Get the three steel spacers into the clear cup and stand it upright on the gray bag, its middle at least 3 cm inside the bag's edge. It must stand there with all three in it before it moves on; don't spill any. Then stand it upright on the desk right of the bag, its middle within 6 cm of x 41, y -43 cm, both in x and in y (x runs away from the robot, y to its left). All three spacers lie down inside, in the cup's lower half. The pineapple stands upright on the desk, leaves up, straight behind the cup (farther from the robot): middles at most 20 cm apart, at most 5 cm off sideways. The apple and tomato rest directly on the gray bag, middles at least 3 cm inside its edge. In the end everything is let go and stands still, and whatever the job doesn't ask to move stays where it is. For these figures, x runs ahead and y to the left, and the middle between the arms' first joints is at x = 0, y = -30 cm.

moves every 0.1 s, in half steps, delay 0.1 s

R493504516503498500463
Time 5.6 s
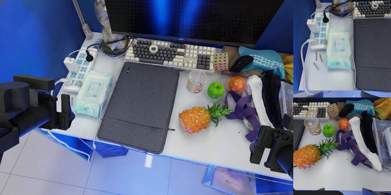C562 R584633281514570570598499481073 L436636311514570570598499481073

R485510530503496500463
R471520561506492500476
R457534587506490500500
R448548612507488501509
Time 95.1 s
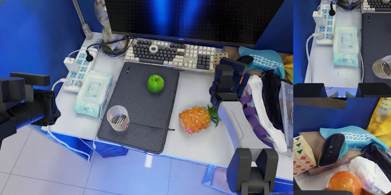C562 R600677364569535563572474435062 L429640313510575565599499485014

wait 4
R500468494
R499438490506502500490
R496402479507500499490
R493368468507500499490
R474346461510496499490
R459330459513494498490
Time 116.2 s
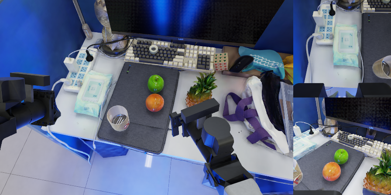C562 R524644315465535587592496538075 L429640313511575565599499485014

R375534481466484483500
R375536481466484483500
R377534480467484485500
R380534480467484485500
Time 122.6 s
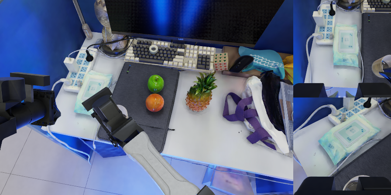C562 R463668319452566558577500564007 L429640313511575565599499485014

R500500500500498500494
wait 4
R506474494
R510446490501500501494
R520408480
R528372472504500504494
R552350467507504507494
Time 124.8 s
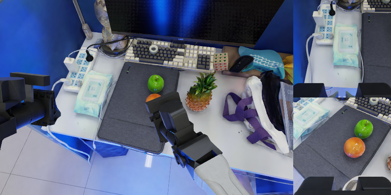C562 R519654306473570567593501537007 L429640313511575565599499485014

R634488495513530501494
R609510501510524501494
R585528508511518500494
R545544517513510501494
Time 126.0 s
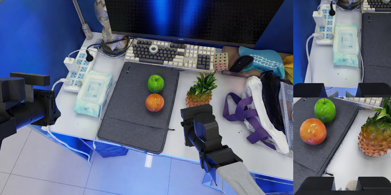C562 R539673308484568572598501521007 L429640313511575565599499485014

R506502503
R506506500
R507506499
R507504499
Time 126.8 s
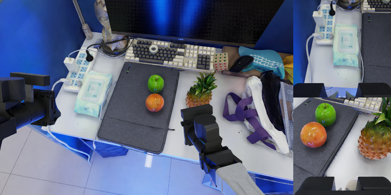C562 R539673309484565574598500521006 L429640313511575565599499485014

R506502494
R503502494
R503502494
R501502493497500500534
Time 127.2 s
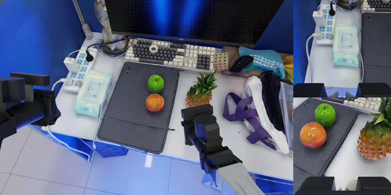C562 R539673310484565574598500521006 L429640313511575565599499485014

R503502494497500500534
R501502493497500500530
R499498496499500499509
R496498496
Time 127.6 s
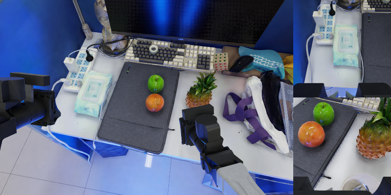C562 R540673309485566574598500520042 L429640313511575565599499485014

R496498496
R496498496
R497498497
R499496499
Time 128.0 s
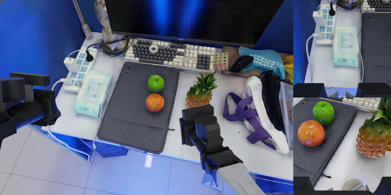C562 R540674309485566573598500520041 L429640313511575565599499485014

R500496500
hold
R501470496503500500500
R503446489504500501500
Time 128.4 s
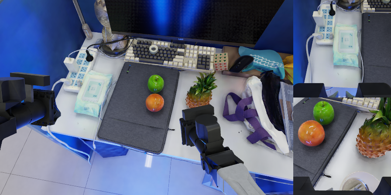C562 R540673308485566573598500520041 L429640313511575565599499485014

R504416476507500501500
R505398469509500503500
R510394450
R514398435
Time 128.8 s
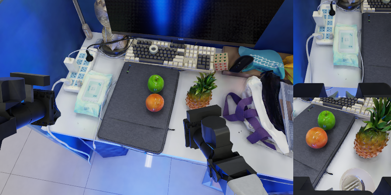C562 R542659303484563576598500520041 L429640313511575565599499485014

R514416426
R515430425493500499500
R509460442489500497500
R505482458486500497500
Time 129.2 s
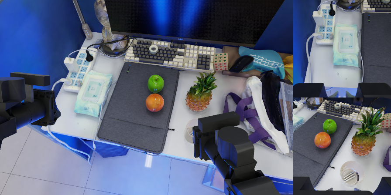C562 R544645291484562577598500520041 L429640313511575565599499485014

R501498476489500497500
R498502487491500497500
R496496499
R496490504
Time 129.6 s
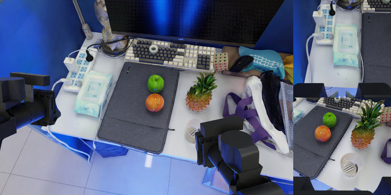C562 R545647287485567573598500520041 L429640313511575565599499485014

R494488509
R494486509
R493486510
R494490509
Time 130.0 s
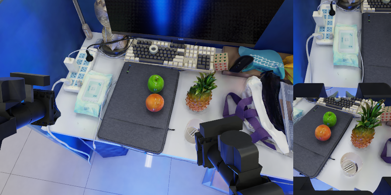C562 R545645288485566573598499520041 L429640313511575565599499485014

R497500506
R500506503
R500508503
R500508503
R499508501
R500508503
R501506501
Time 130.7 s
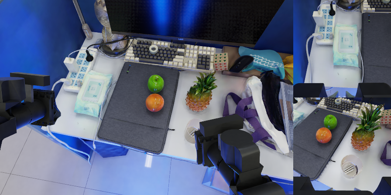C562 R544644288485566574598499521041 L429640313511575565599499485014

R500504500
hold
hold
hold
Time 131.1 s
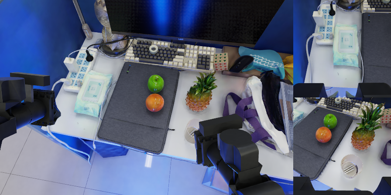C562 R544645288485566574598499521041 L429640313511575565599499485014

hold
hold
hold
hold
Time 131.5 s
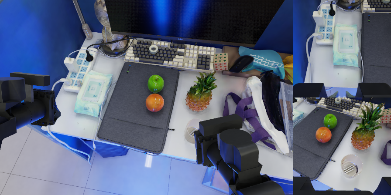C562 R544645288485566574598499521041 L429640313511575565599499485014

hold
hold
hold
hold
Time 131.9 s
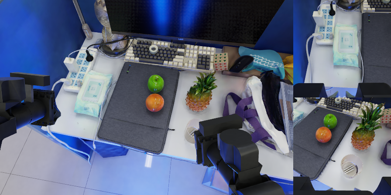C562 R544645288485566574598499521041 L429640313511575565599499485014

hold
hold
hold
hold
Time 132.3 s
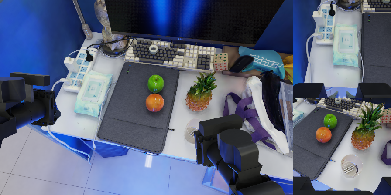C562 R544645288485566574598499521041 L429640313511575565599499485014

done
